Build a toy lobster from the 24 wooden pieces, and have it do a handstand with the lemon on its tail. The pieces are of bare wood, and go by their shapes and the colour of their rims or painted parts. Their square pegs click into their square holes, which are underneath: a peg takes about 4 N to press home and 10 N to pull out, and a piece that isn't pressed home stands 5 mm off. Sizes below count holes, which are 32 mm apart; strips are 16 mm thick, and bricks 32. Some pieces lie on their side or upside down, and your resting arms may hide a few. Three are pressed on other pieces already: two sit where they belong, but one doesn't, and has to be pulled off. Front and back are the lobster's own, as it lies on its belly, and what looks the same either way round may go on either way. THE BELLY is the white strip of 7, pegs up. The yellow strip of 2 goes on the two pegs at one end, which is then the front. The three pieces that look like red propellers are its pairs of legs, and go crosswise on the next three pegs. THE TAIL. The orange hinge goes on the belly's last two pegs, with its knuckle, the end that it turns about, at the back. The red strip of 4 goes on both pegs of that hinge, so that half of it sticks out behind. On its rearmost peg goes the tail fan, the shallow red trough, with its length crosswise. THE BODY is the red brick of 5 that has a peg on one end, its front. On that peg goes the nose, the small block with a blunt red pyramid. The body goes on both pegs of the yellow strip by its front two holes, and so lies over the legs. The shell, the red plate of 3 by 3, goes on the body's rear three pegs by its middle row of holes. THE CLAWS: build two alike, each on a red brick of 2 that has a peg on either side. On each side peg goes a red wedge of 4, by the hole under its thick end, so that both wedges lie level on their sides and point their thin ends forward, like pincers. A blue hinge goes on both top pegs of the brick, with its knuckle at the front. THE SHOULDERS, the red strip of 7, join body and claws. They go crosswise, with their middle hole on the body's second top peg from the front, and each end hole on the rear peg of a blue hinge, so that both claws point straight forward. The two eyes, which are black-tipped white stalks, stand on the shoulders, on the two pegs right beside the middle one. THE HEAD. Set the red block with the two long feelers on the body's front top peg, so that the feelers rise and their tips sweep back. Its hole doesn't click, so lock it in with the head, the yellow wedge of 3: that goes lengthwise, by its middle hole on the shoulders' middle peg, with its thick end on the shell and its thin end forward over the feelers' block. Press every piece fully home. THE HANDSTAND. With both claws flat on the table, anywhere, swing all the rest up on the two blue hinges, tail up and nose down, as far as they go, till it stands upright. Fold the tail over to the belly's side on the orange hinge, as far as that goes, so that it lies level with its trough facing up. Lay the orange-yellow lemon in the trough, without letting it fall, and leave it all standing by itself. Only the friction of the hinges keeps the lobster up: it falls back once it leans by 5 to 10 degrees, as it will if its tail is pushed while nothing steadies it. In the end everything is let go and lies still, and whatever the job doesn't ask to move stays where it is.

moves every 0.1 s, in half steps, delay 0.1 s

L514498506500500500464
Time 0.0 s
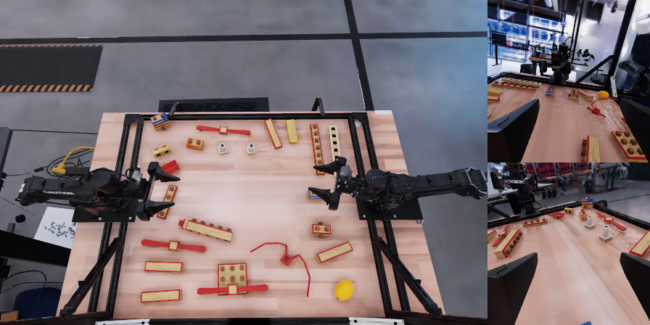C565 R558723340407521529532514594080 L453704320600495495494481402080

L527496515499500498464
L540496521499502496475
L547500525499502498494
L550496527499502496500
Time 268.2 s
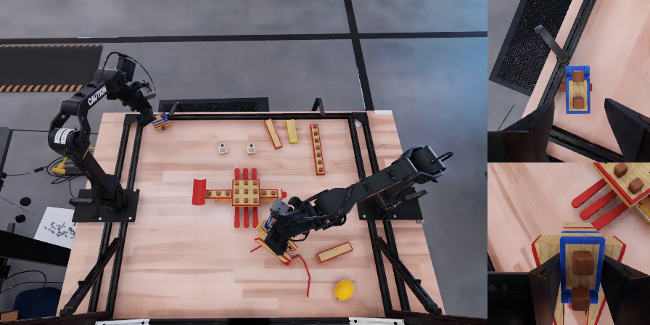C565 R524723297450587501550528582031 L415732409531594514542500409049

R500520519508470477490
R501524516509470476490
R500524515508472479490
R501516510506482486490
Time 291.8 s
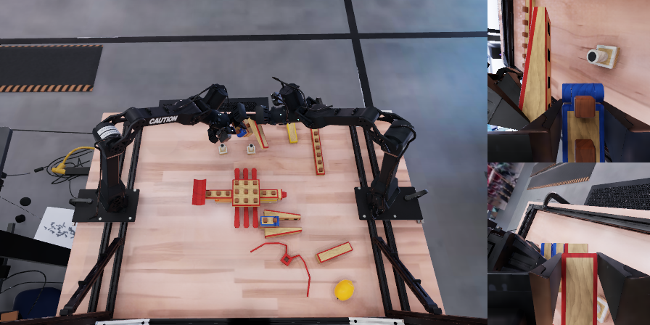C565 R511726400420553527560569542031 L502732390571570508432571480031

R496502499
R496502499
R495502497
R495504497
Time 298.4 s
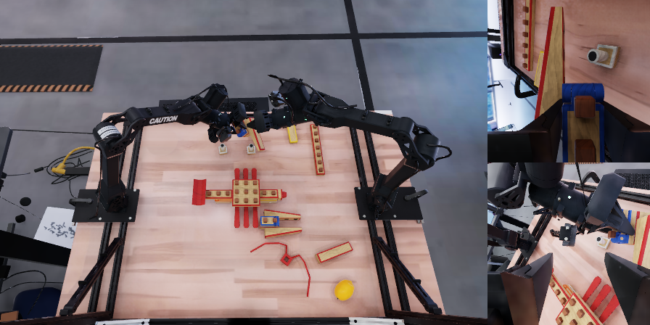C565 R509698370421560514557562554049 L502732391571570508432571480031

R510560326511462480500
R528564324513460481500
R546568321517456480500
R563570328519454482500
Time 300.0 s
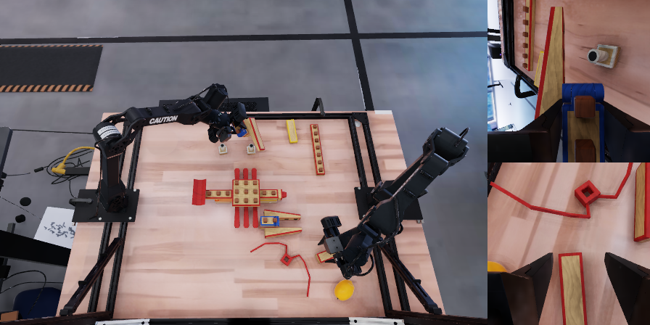C565 R567740282453587482470504595049 L502732391571570508432571480031

R524512497506490500500
R508504500
hold
hold
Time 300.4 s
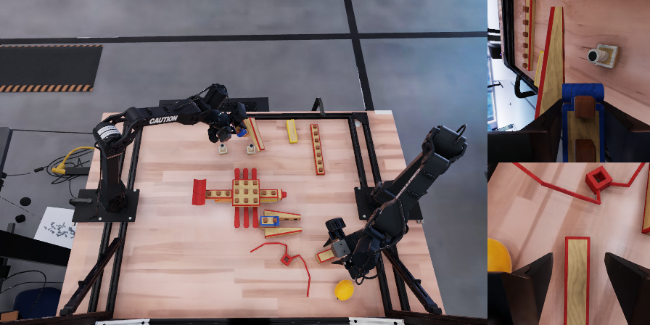C565 R571742281454587482464500593049 L502732391571570508432571480031

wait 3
R495506497
R489514497
R489516497499500502500
R491516497
R493514496
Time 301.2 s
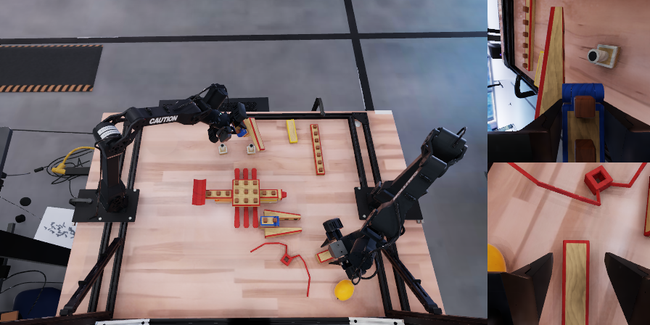C565 R569745281453587482465500594049 L502732391571570508432571480031

R493512496
R493512498
R495510497
R495510497
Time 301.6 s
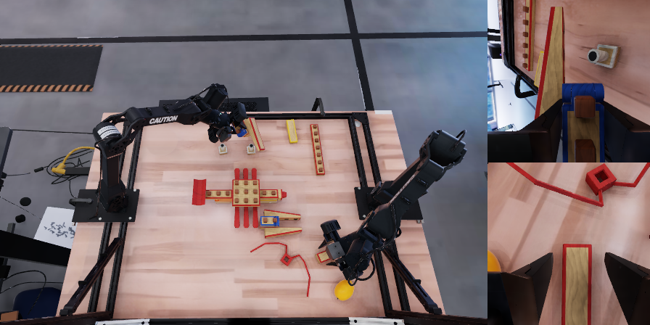C565 R568747280453586482465500594049 L502732391571570508432571480031

R495508497
R496508499
R496508499
R495508497
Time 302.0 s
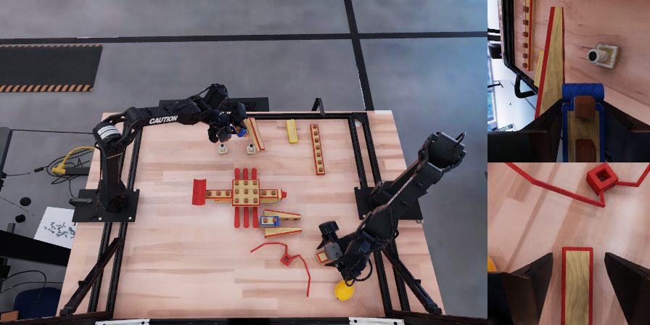C565 R567749280453586482465500594049 L502732391571570508432571480031

R497510497
R497510497
R495508497
R495508497
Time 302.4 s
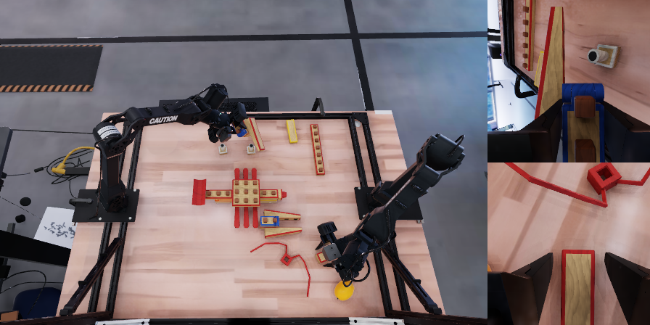C565 R566750280453586482465500594049 L502732391571570508432571480031

R495508497
R498506499
hold
hold
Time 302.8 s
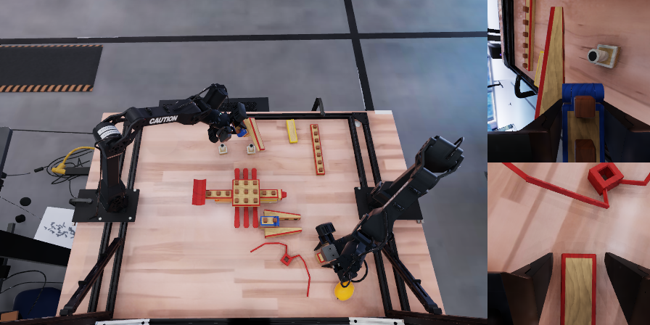C565 R565751279453586482465500593049 L502732391571570508432571480031

R499500498500500500460
R499500498500500500460
R500500500500500500463
R500500500500500500470
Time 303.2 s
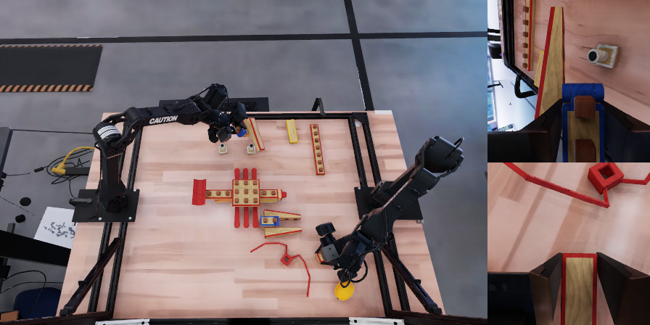C565 R565752279453587482465500593031 L502732391571570508432571480031

R500500500500500500470
R500500500500500500470
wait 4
L512496490492492500490
L523492480483486499490
L536488468475482499490
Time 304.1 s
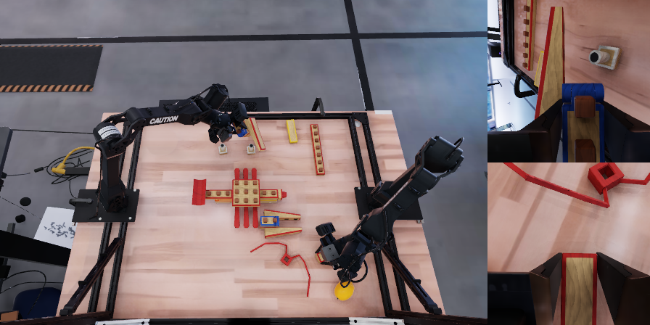C565 R565752279453587482465500593031 L503732390571570508433570476031

L541486464470480499490
L543484462468478499490
L542484460468478499490
L540486459471478500490
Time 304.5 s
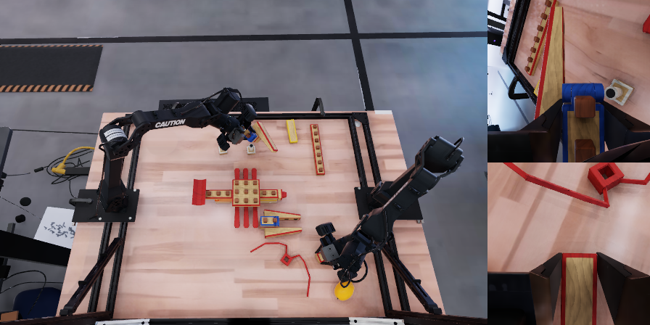C565 R565752279453587482465500593031 L511729382570571504439564453031

L540484459470478499490
L539486457471478500490
L539486455471478500490
L536490453469478501490
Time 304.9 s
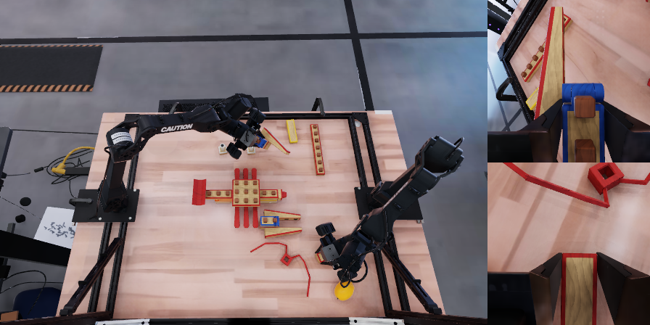C565 R565752279453587482465500593031 L519726374570572501448552433031

L534490454469480501490
L534488452471480500490
L534490452471478502490
L533492450471478502490
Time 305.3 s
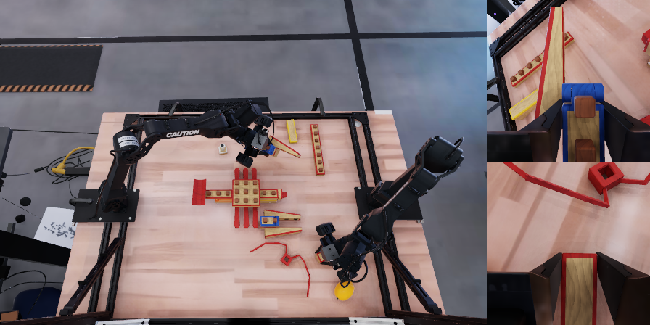C565 R565752279453587482465500593031 L526724365569572497459537417031

L531494451471478502490
L529496450471478502490
L528494448471478502490
L527498446472478504490
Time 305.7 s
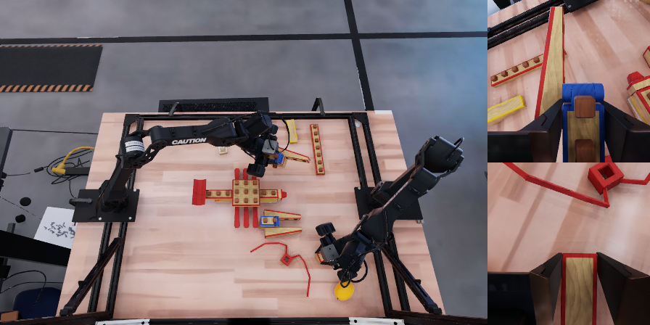C565 R565752279453587482465500593031 L532723355569572494472519406031

L526498448472478504490
L524500447472480504490
L524500447472480504490
L523502445472478504490
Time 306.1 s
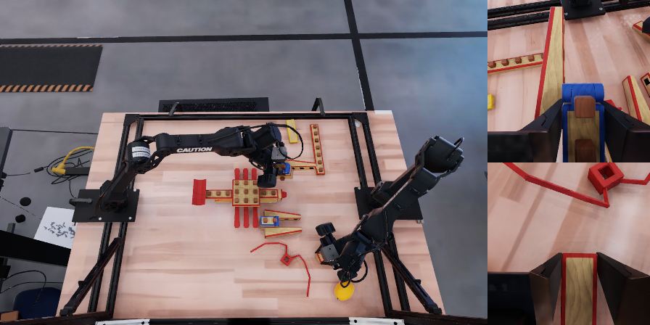C565 R565752279453587482465500593031 L537722344568573491487500401031

L522502443474478504490
L520504442475480506490
L519504444475480506490
L514504443475480506490
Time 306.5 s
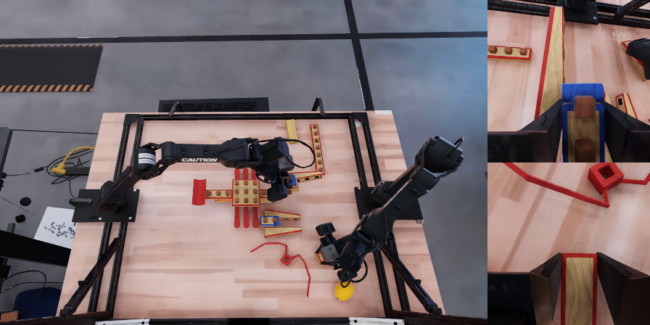C565 R565752279453587482465500593031 L542723333567574488502482402031

L515506445475478506490
L512506450476482505490
L510504457480484504490
L507504467484488503490
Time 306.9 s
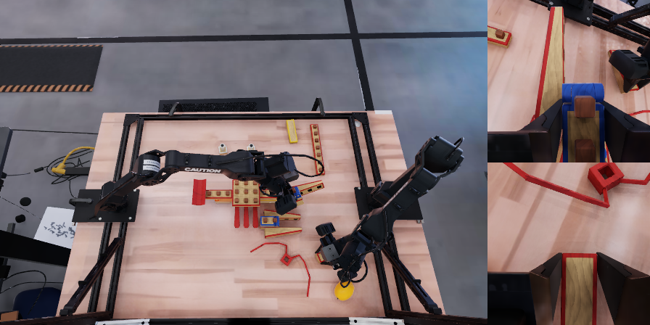C565 R565752279453587482465500593031 L544724322566574485517467407031

L508502470486488502490
L506504471489490503490
L504504474489490503490
L503502474489492503490
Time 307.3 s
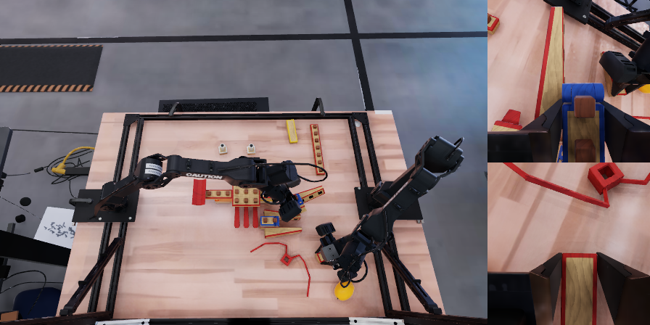C565 R565752279453587482465500593031 L545725316566574484524459412031

L503504474489492503490
L504504474489490503490
L504504474489490503490
L503502476490492503490
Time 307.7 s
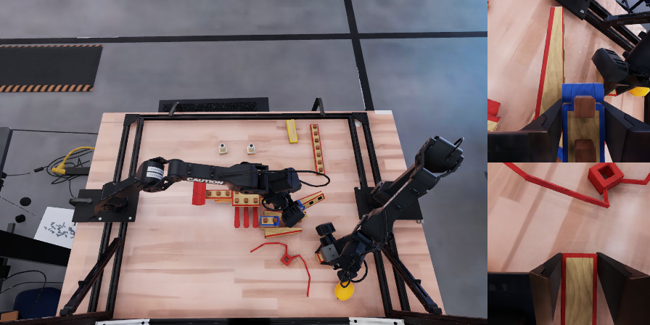C565 R565752279453587482465500593031 L546725311565574482531453418031

L502502479492494502490
L502502485494494502490
L501502491
L502502493496496501490
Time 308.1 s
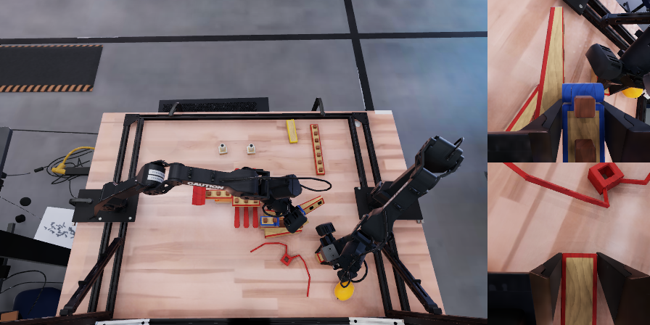C565 R565752279453587482465500593031 L546726307565574481535449421031

L501502491
L501500489496496501490
L501502489494496502490
L501502489496496499490
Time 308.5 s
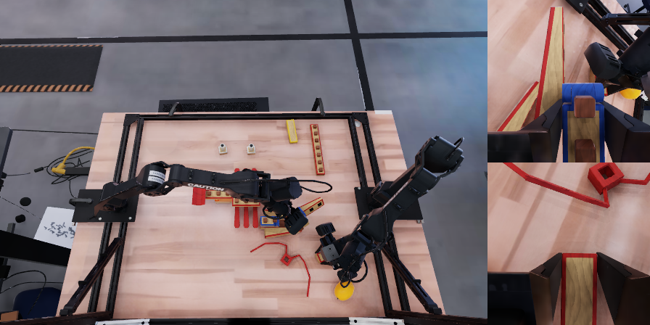C565 R565752279453587482465500593031 L547726306565574481537448423031

L500504494
L501502496
hold
hold
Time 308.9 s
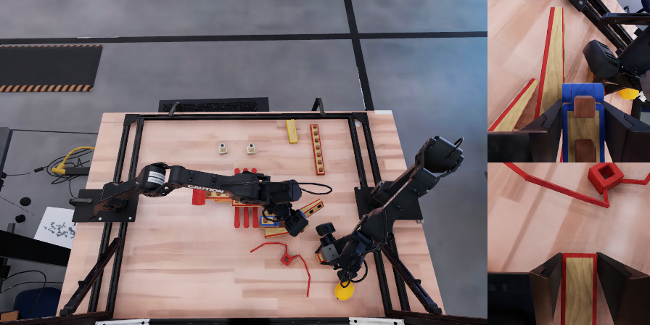C565 R565752279453587482465500593031 L547726304565574481539447425031

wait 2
R498470501502500501490
R498442501505500503490
R493432504517496507490
R490438507528494510490
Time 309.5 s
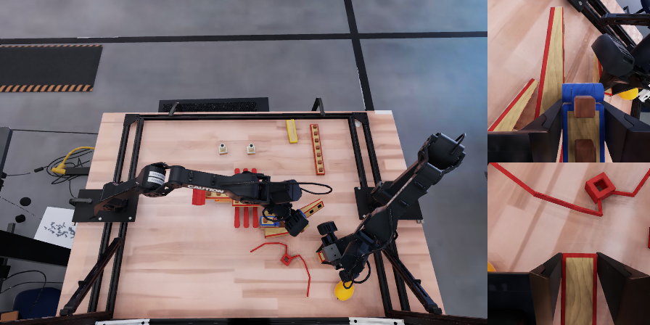C565 R565745279452587485464497593031 L547726304565574481539447425031

R484452509535492512490
R482464510535492512490
R484472509535492512490
R483472507535492512490
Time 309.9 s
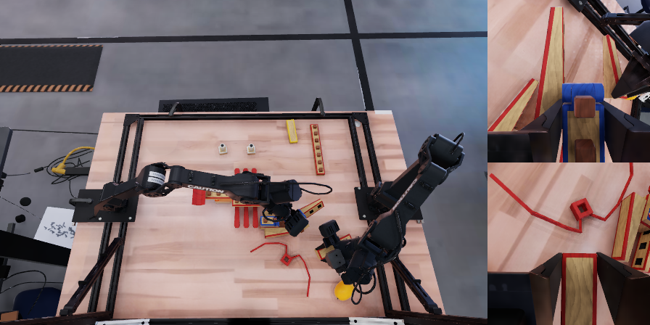C565 R561735281446584501459473587031 L547726304565574481539447425031

R483470507537492512490
R481470508537492512490
R481470508535492512490
R481470508535492512490
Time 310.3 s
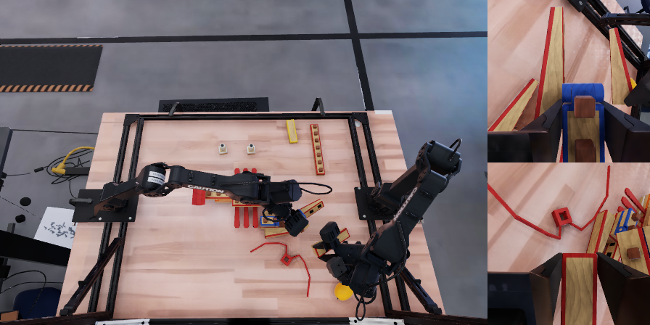C565 R558730282439577518457449575031 L547726304565574481539447425031

R483470507537492512490
R483470507537492512490
R482472510535492512490
R481472512535492512490
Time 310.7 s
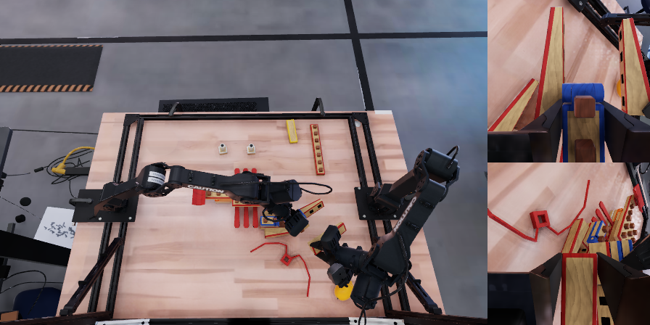C565 R554724283431566531458429557031 L547726304565574481539447425031

R483482512526494509490
R486492510516496505490
R493500511509498503490
R493500511507498502490
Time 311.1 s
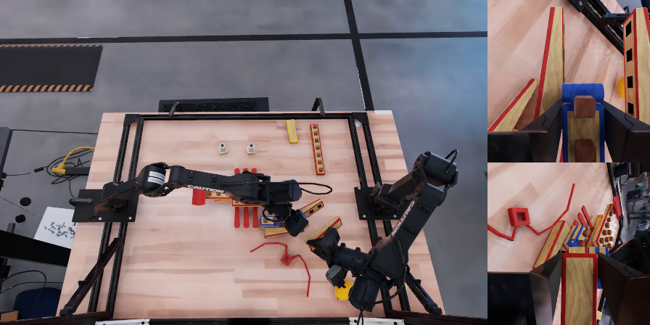C565 R551721285427557538460419543031 L547726304565574481539447425031

R495500506
R495500506
R497502505
R496504507
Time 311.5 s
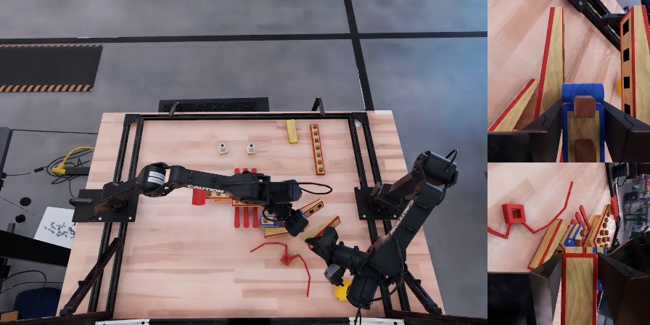C565 R550721287426555538460418541031 L547726304565574481539447425031

R496504507502500501490
R496504507
R496504507
R496506507
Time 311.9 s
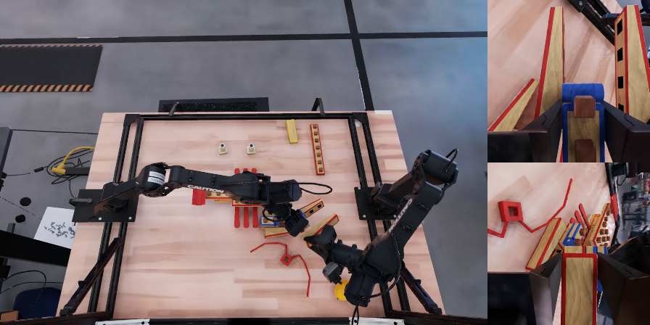C565 R549722288426555539460418540031 L547726304565574481539447425031

R497504509
R496504507
R496504507
R499502502
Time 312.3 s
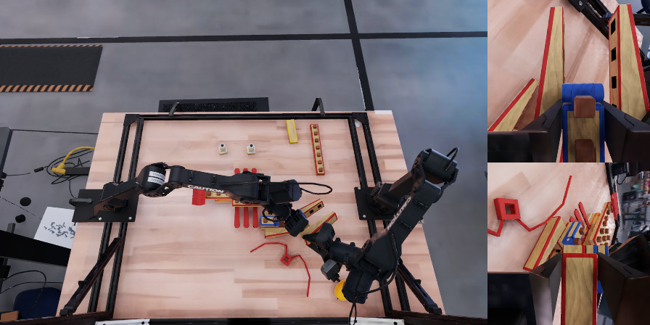C565 R549723290426555539460417540031 L547726304565574481539447425031

hold
hold
hold
hold
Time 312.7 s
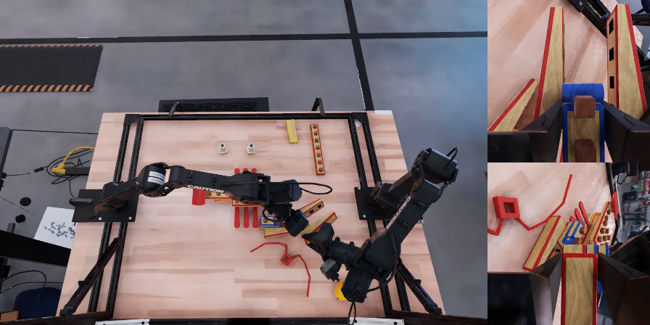C565 R549723290426555539460417540031 L547726304565574481539447425031

R499502502502500501490
R497506505
R499510504
R499508504502498501490
R497506505
R497504505
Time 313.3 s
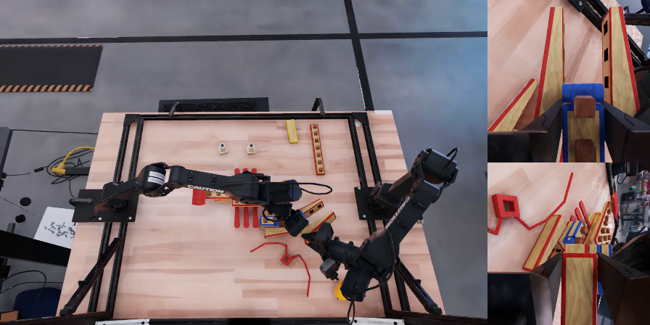C565 R548724291425554539460417538031 L547726304565574481539447425031

R498504507
R500504506
R497504505
R497504505
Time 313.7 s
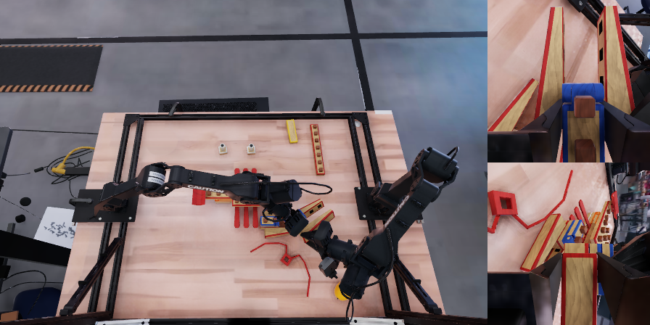C565 R548725292425553539461416538031 L547726304565574481539447425031

R496506507
R496506507
R498504507
R498506507
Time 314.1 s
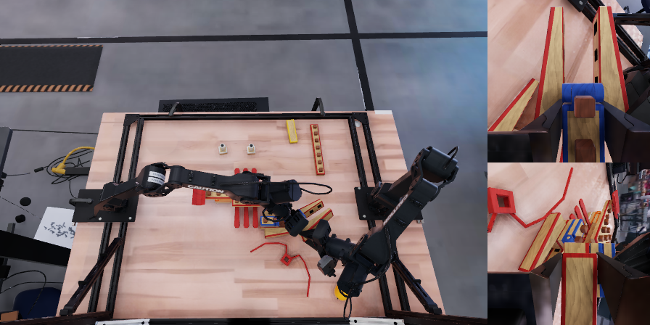C565 R547726293425553539461416538031 L547726304565574481539447425031

R498506507
R498508507
R499504504
R498504507
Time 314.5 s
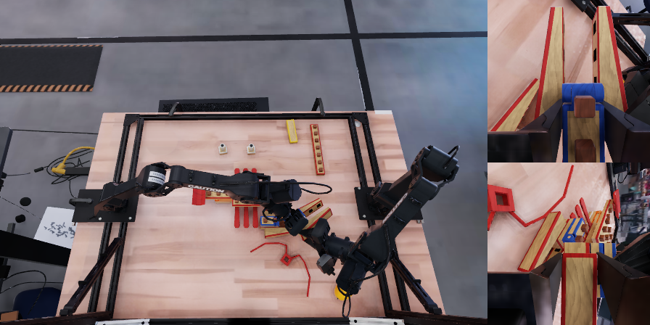C565 R547727294425553539461416538031 L546727305564574482540447425031

R499506509502500501490
R499508511
R500506506
R498506507 L499496498
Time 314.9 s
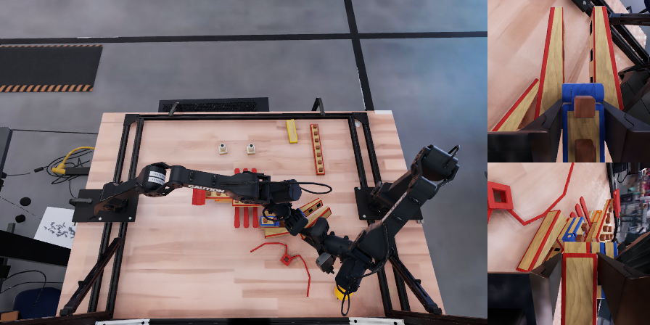C565 R547727295424553539461416538031 L546727305564574482540448425031

R499508509 L499496498
R499508511502500501490
R499506509 L501496498
R499508509 L501494496
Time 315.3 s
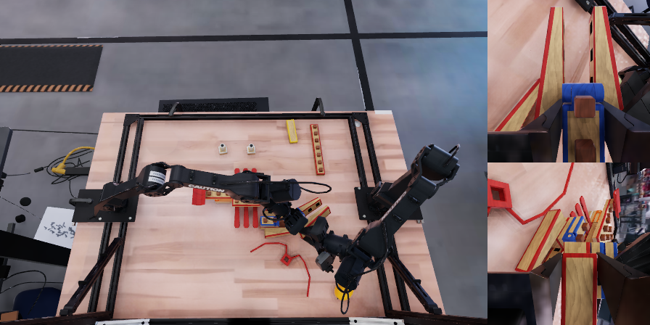C565 R546728296424552538461416537031 L546728306564575483541448425031

R499508511 L500492494
R500510513504500499490 L502494493
R499508511 L502492493
R500506508 L501490491
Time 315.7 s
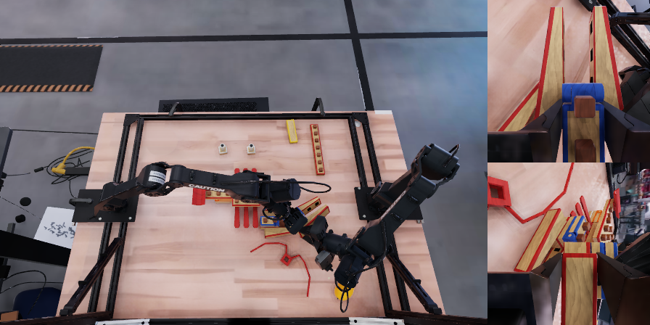C565 R546729296423552538461415537031 L546729307563576484542449425031

R500500500500500500490 L501490491
L503490491
L503490491
R499502504 L502490493
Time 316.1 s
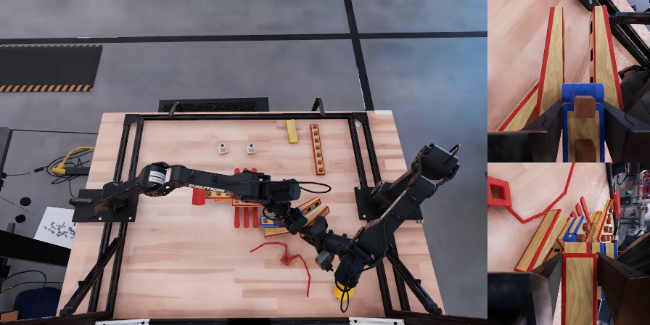C565 R546729296423552537461415537031 L546729307563576484541449425031

R499502504 L502490493
R505490496499502496514 L502490493
R509478487496504493513 L502490493
R505482490498502494511 L502492493
R503494495 L499504502
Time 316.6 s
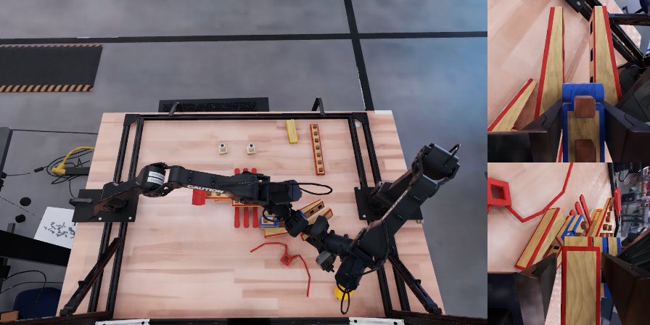C565 R547727295425554539460417538042 L547725304565573481538446425031

L500506506
hold
hold
hold
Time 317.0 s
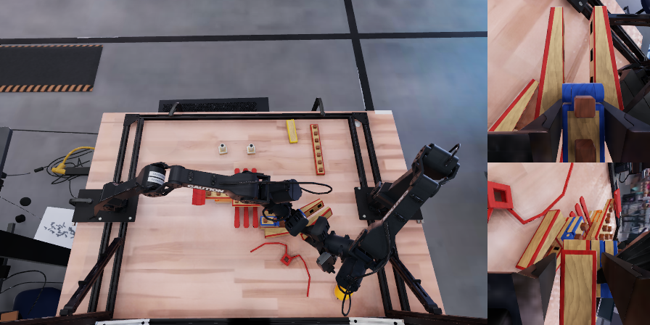C565 R547726295425554538459417538042 L547726305565574481539447425031

hold
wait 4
R510494497
R519488494498502499500
R524484489
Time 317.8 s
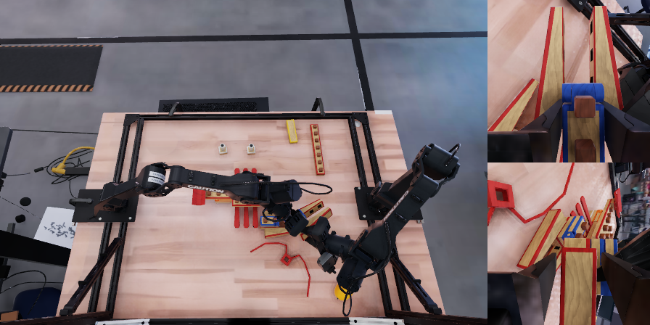C565 R548726295426555538459417538042 L547726304565574481539447425031

R520486492
R522488496 L499500502
R525486499498502499500 L496500501
R525484499 L496498501
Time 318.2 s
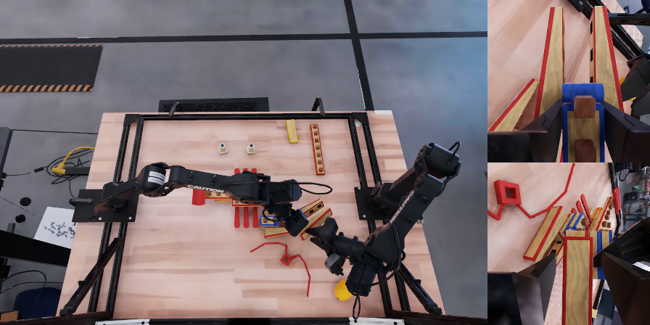C565 R553723293426555539459418539042 L546726305565574481539447425031

R518488499 L499496502
R518492505497502497500 L494488506502502501490
R520492511494504495500 L487480512505504503490
R521494514493506496500 L485474513507504502490
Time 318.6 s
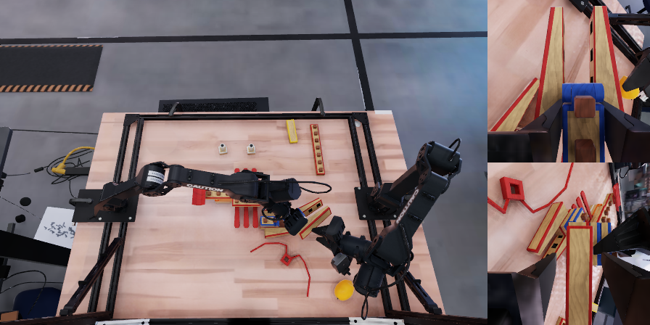C565 R557721294428557539458419541042 L545725306564575482539448424031

R521496514495504497500 L485476513504502501490
R516496512495504497489 L485478513504502501490
R514496512497504497489 L484478515507504502490
R514498512497502497493 L484478515507504502490
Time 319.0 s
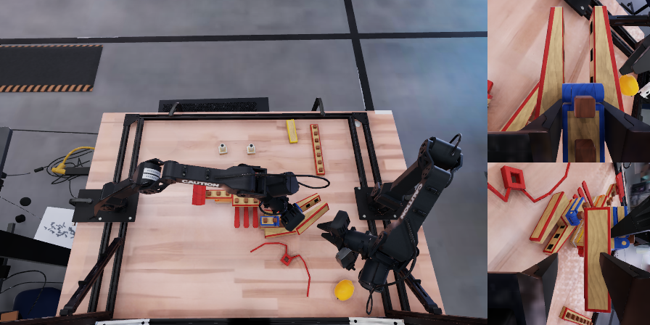C565 R561720297430560539458421545036 L543721308563576483538451422031

R514496510495502497500 L484476515505504503490
R514498510495504497500 L486478515505504503490
R514498512495504497500 L484478515506504500490
R514496512 L483478513506504500490
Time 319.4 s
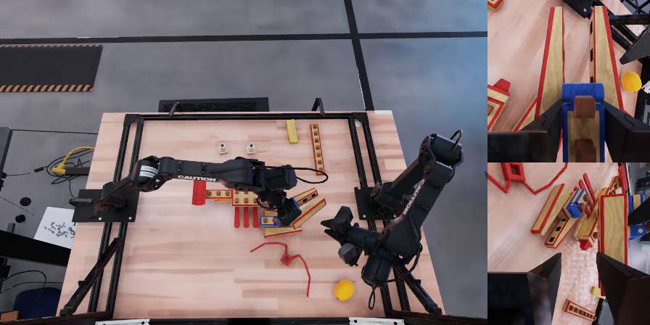C565 R563719299432562539458423549033 L540716311561578484537455419031

R514496512497502497500 L483478513507502502490
R509498508 L490486509
R511498507498504499500 L491486511502502501490
R511498509497504497500 L488482514504504501490
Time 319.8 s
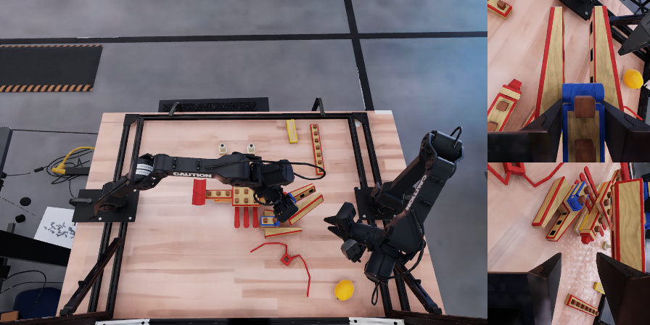C565 R566719301434564539457425551033 L537713314560579487536459416031

R514498510495504497500 L484478517507504502490
R514496512495504497500 L484478515507504502490
R517498514 L484478517505504503490
R517498514495502497500 L485480519505504503490
